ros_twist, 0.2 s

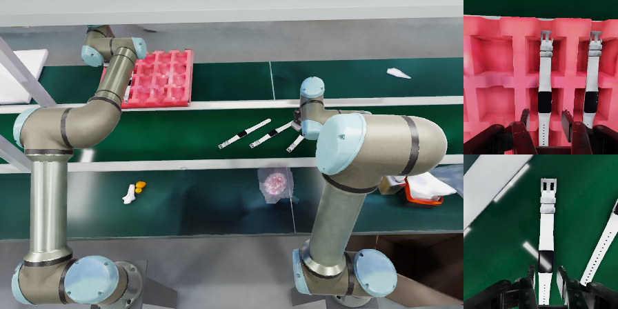R 598 -329 47, 17 -17 -97, 70 72 -1, 31. L 900 486 95, 14 1 -99, -2 100 1, 45. Camera -99 -4 1026, 51 0 -86, -2 -100 -1

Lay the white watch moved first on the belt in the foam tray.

right_twist: {linear: {x: -0.001, y: 0.000, z: 0.050}, angular: {x: 0.00, y: 0.00, z: 0.00}}
right_gripper: {position: 0.032}
left_twist: {linear: {x: 0.000, y: 0.000, z: 0.000}, angular: {x: 0.00, y: 0.00, z: 0.00}}
left_gripper: {position: 0.045}
